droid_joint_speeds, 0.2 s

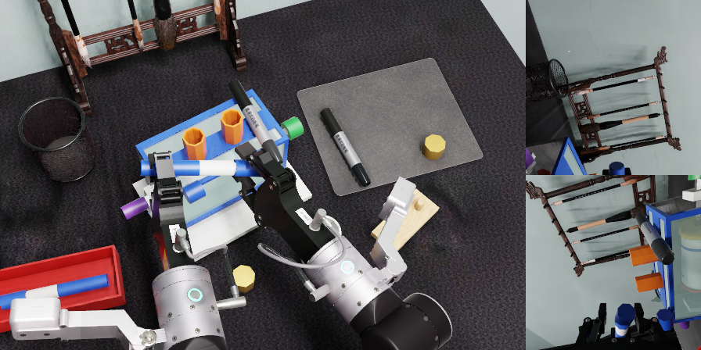R joints -9 10 -28 -110 108 -8 -4, 476 -30 186, 93 36 1, -8 23 -97, 33. L joints -3 16 42 -113 -75 -38 36, 489 68 205, 99 -3 -11, 10 -23 97, 17. Camera 119 59 840, 46 -14 -88, -29 -96 0

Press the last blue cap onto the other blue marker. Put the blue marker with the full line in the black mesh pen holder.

[0.00, -0.01, -0.01, 0.00, -0.01, -0.01, 0.00, 0.49, 0.00, -0.01, 0.00, 0.00, 0.00, 0.00, 0.00, 1.00]
